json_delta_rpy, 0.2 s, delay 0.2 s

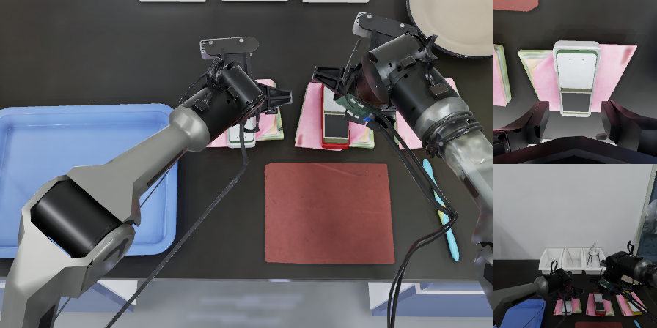R 404 -171 138, 34 -3 -94, 28 96 7, 33. L 437 15 66, 44 -2 -90, -4 100 -4, 61. Camera 5 -2 854, 38 1 -93, 0 -100 -1

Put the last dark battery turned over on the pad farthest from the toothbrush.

{"right": {"position": {"x": -0.3, "y": 0.3, "z": -0.3}, "rotation": {"roll": -0.2, "pitch": -0.1, "yaw": 0.1}, "grip": 0.00}, "left": {"grip": 0.73}}
